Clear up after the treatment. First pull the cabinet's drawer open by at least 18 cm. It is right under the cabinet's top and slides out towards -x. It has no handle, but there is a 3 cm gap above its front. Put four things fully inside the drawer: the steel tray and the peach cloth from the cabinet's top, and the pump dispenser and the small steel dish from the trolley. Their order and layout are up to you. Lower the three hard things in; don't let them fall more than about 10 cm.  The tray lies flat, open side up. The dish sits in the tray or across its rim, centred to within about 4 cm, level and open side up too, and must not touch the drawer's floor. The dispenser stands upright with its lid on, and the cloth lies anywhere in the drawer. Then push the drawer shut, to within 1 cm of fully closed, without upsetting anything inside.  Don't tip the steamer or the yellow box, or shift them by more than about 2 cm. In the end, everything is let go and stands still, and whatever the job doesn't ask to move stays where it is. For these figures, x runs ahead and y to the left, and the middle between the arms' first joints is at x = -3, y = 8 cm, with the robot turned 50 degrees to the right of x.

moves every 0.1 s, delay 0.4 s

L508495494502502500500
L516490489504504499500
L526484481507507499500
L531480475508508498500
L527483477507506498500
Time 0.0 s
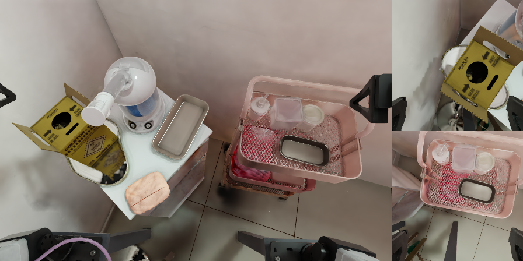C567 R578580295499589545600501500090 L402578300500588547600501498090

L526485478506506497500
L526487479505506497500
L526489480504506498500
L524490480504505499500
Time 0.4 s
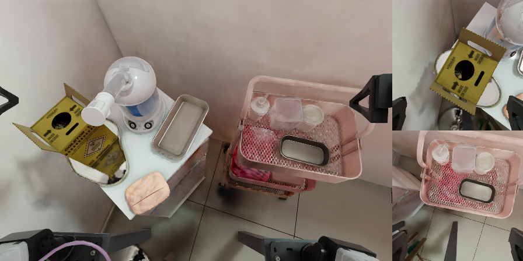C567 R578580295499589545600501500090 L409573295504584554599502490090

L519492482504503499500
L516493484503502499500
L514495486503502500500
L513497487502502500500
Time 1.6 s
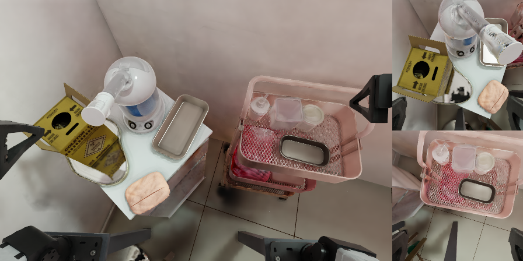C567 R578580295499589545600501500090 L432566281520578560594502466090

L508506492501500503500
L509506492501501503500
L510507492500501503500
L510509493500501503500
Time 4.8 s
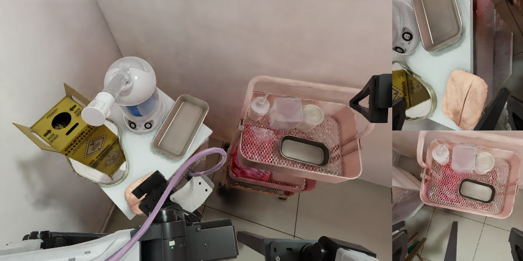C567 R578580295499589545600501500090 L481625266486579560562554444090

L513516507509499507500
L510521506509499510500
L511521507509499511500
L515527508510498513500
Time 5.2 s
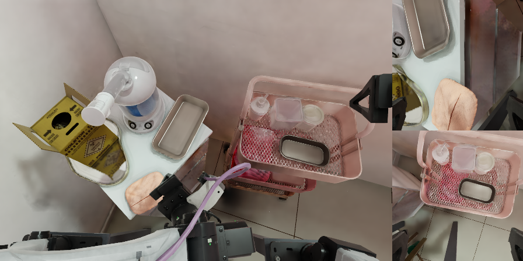C567 R578580295499589545600501500090 L488634267480575563560561447090

L511533509510498515500
L501533511510497517500
L496529513509496518500
L493516511508497515500
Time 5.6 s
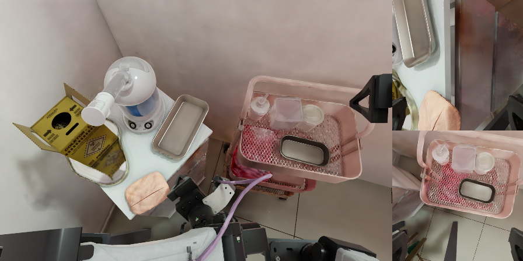C567 R578580295499589545600501500090 L494643268474570567556567452090

L488512512507496514500
L484508514507495514500
L484510515506495514500
L483511514505496514500
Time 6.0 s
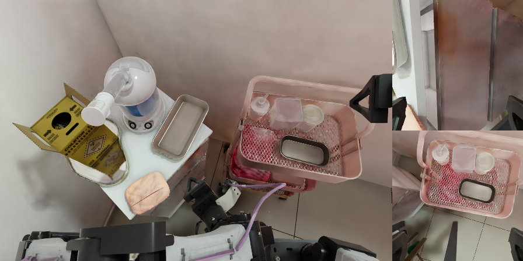C567 R578580295499589545600501500090 L498657270464562569549576457090

L483505510504497512500
L486500509504498511500
L488499508504499510500
L488500508504499511500
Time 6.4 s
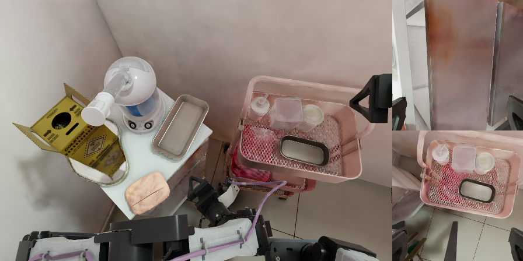C567 R578580295499589545600501500090 L498662272458558570546580461090

L486502508504498511500
L486502508504498511500
L486502509503498511500
L487499508503499511500
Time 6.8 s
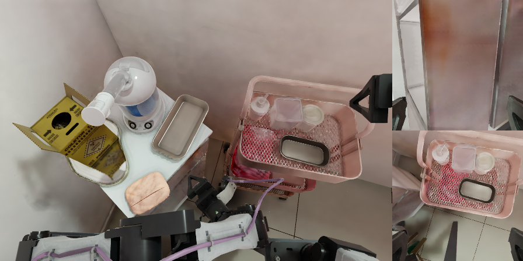C567 R578580295499589545600501500090 L496666274453555569544583464090

L488497506503500510500
L488494505503500509500
L489493504502501509500
L490493504502501508500
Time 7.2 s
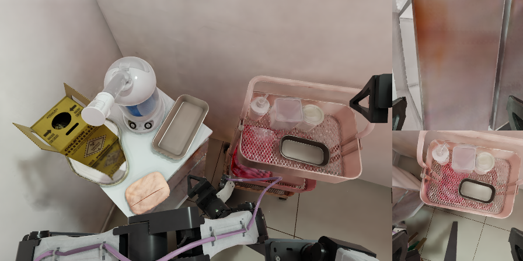C567 R578580295499589545600501500090 L496669275449553568542584466090

L490493504502501508500
L491495503502501508500
L492496502501500506500
L495497501501500504500
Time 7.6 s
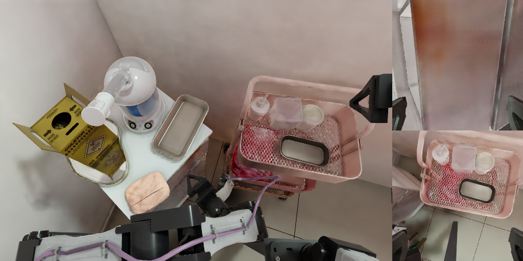C567 R578580295499589545600501500090 L495669276448552568541585467090

L497497501
hold
hold
hold
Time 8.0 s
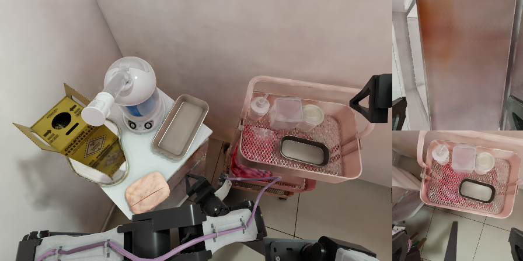C567 R578580295499589545600501500090 L493668277446547570536588468090

hold
L495504504499499500500
L489508510499498501500
L483511515499497501500
L482514518499497501500
L485514517499498500500
L489514516499499499500
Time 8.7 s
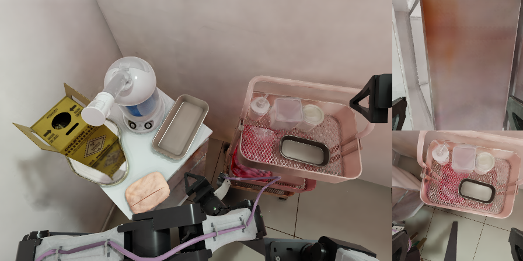C567 R578580295499589545600501500090 L492668277445546570534589469090

L491515513
L491515513
L490515513499500499500
L491515513
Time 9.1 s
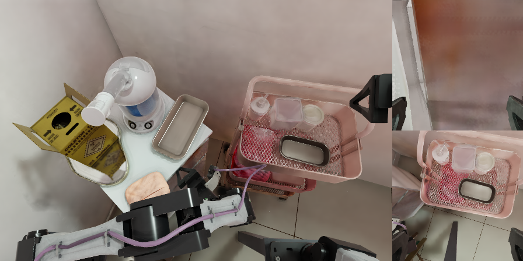C567 R578580295499589545600501500090 L484671283439544566533590470090

L495516509
L497518504498501500500
L502516498497502500500
L509515493496502498500
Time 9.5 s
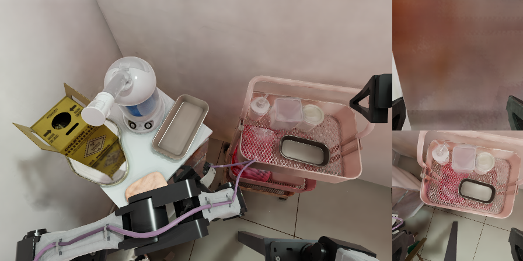C567 R578580295499589545600501500090 L481675286439545565534589470089

L514515489495501496500
L518515485494500494500
L522514482492500490500
L525513479491500487500
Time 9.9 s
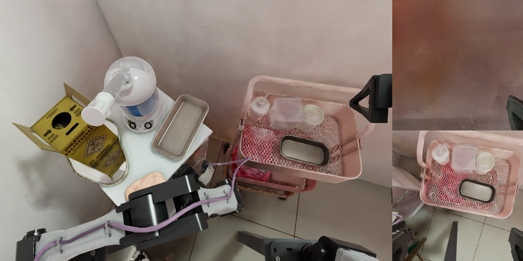C567 R578580295499589545600501500090 L480678288439545565534589470089

L527512478490501486500
L529511477488499483500
L531510476487499481500
L531509475486498480500
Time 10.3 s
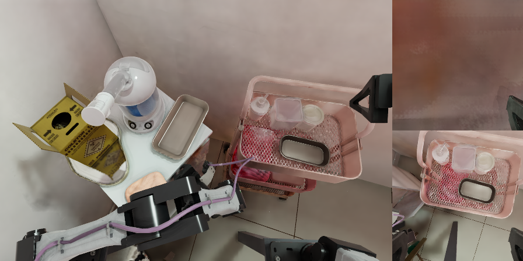C567 R578580295499589545600501500090 L481678287439546564533589468090

L534506473484498478493
L536504471481498476493
L539503468479499474491
L541502467478499474494
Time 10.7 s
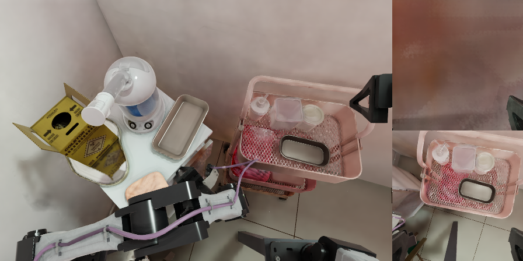C567 R578580295499589545600501500090 L485677284442553562537585463090

L543501466477500474486
L544500465477500474488
L545500465477500473494
L546500464476500472500
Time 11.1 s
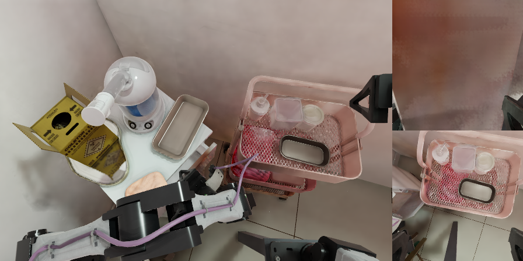C567 R578580295499589545600501500090 L489676279448567554549574455080

L547498464476500473492
L548497464476500472492
L548497464475500472487
L548497464475500472491
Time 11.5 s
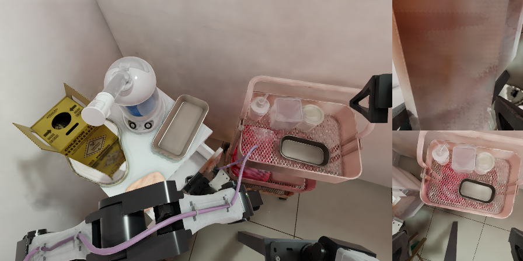C567 R578580295499589545600501500090 L495674274458581541560558446068

L549496464475501472484
L550495464475501472488
L553494463476502471480
L555492463477502471486
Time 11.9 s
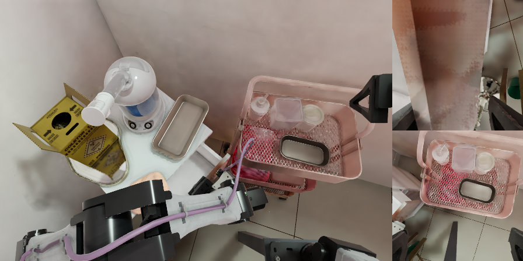C567 R578580295499589545600501500090 L500673268471592526569539439054

R502505502499503501500 L557490463478502470492
R504510504498506503500 L558489463479502470500
R507521507496513505500 L556486465482502471500
R510530511495518507500 L555483467484502472500
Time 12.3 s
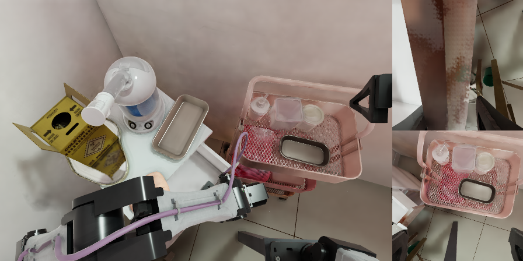C567 R578580295499589545600501500090 L505674263481598511574522436035

R513535514495523509500 L552481470487503474500
R516536516495525509500 L550480472488503476500
R517535517496527509500 L548479474490503477500
R516534518496527509500 L547479475490503478500
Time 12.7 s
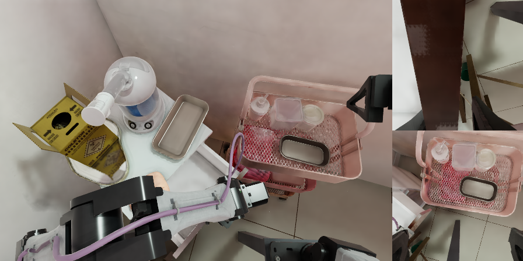C567 R578583296499591542600504495090 L512676255496600494577499436027

R516535517496527509500 L546478476491503478500
R516535516496527509500 L546478476491504478500
R515536514496528509500 L544475478492504480500
R514536513495528509500 L542472479493504481500
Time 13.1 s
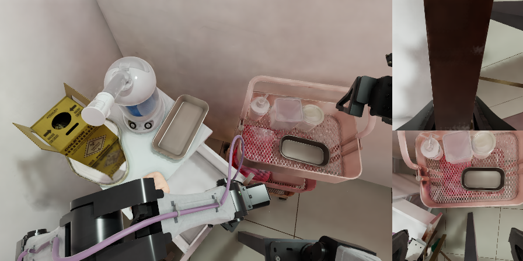C567 R582595299498594535595512473090 L517676251504599487577489438027

R513536511495528508500 L540466481494504482500
R513537509495528508500 L539460483494504482500
R512537506495528508495 L536445485494504483500
R512537505495527508495 L535431488494504483500
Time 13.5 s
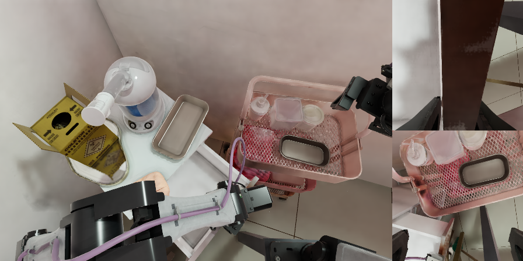C567 R586607303498596529584518449090 L519676249508598484577483438027

R509525504497520505500 L535436489495504482500
R506515503498513503500 L535446490495504482500
R505514501498513503489 L528450498498503485500
R505520499496515504489 L521448508500503489500
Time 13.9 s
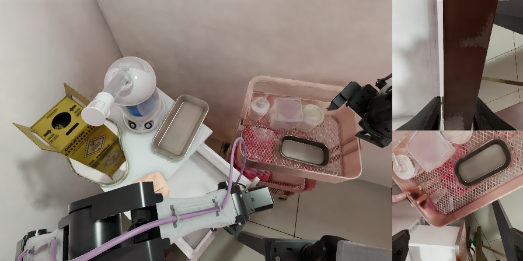C567 R589619305497597523566520428087 L520673248509598483577483439027

R505527497494517505494 L517441515502502490500
R506532495493519505490 L510446526506501494500
R506533495493521505490 L500458535510500500500
R506528495495519505494 L496472533511500503500
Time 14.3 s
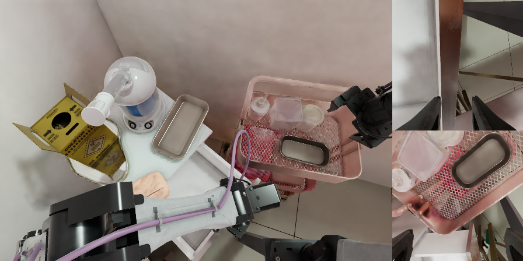C567 R591624307497597522554520418078 L521664248510598482577481439027

R505529495494519505490 L492478535513500506500
R505530493494520505490 L490482537514500508500
R504528494494518504494 L492485535513501507500
R504530491494519505490 L490490538513500509500
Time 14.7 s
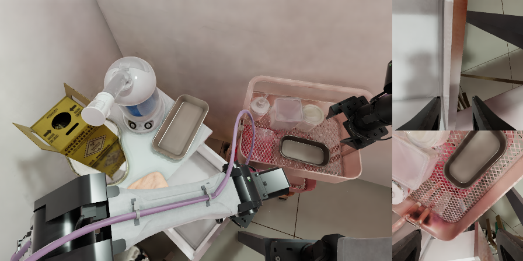C567 R593632306495598517539517410066 L522652256510599488579484440027

R504530491494520505490 L486494539513500511500
R503528491494519504494 L488495535512500510500
R502529491493520505490 L487494537513500510500
R502530491493520505490 L487492540514499511500
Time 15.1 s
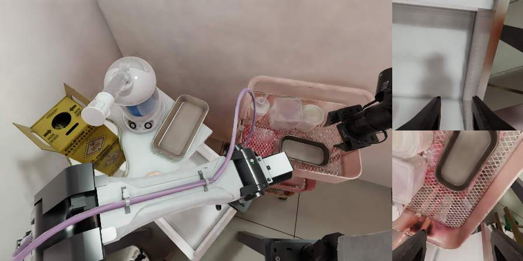C567 R594640304494599513522514403055 L518646267501600501581500442027

R503528491494519505494 L490492537513500510500
R502535489493519505487 L488492539513499511500
R502540489493519505487 L485492539514499512500
R501540490494518505493 L487492536513499511500
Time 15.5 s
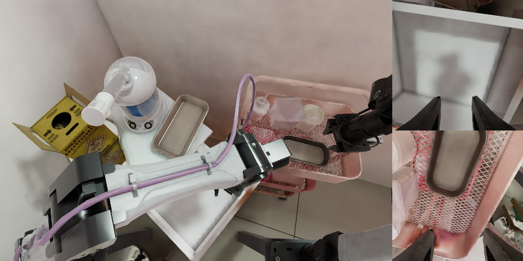C567 R596648303492599509504510401041 L512645278488598513582517446027

R500540491495514504500 L487493534512499510500
R500536494497510503500 L489493530511499509500
R499533496498508502500 L491493526510499507500
R499530496498506502500 L494494523509499506500
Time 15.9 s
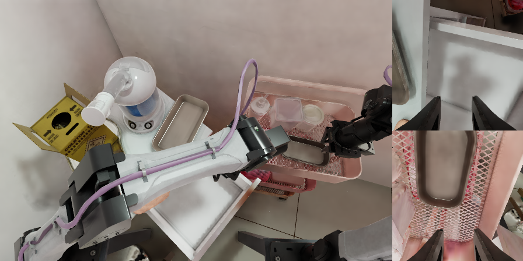C567 R597659301490599506487504401026 L508643289475594524581534452027

R499525495498505502500 L496496519507499505500
R499517495498504502500 L500497513506500502500
R498514494498503502500 L499498511505500502500
R496513493497502502500 L500498509504500501500
